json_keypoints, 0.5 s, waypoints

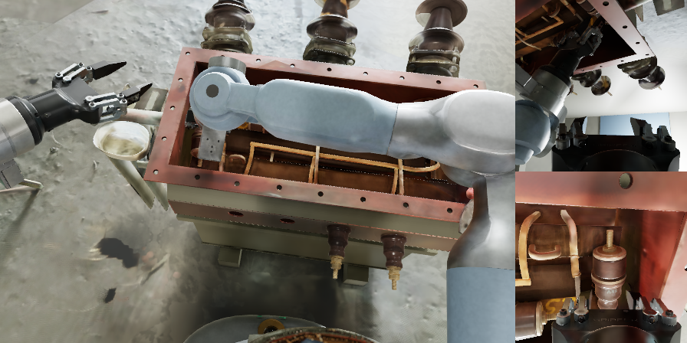R 542 164 618, 35 23 -91, 2 97 26, 49. L 492 244 867, 72 -59 -37, 63 78 -1, 63. Camera 108 28 1380, 40 2 -92, 4 -100 0
{"right": {"points": [499.5, 136.2, 726.6, 541.0, 131.0, 609.0, 542.4, 197.7, 626.8]}, "left": {"points": [405.8, 314.5, 911.3, 518.3, 276.5, 866.5, 466.2, 212.0, 866.9]}}

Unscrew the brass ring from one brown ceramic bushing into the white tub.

{"right": {"points": [508.3, 142.7, 701.6, 550.1, 157.7, 589.3, 550.5, 184.4, 596.4]}, "left": {"points": [405.7, 314.7, 911.3, 517.9, 276.2, 866.4, 466.5, 212.6, 866.9]}}
